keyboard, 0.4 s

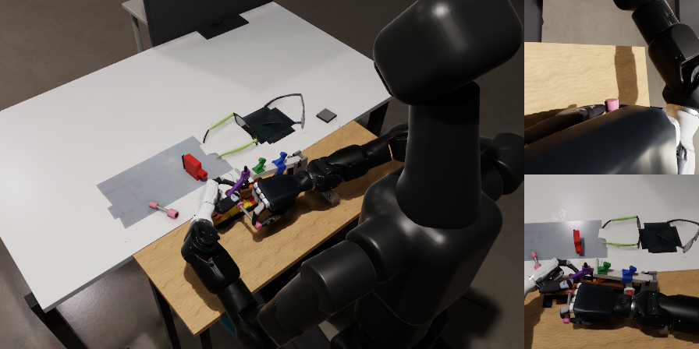R -11 972 724, -45 66 -60, -62 -72 -33, 15, tips -31 90 169, -32 130 175, -33 99 117, -52 101 114, -69 103 109. L -61 955 831, 72 33 61, -59 -17 79, 9, tips -7 94 171, -7 128 182, 6 98 122, 25 101 123, 44 103 122. Camera 1054, 0 74 68, 100 0 0

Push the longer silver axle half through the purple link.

R> a2 w2 x15 L> s1 k3 j4 x9
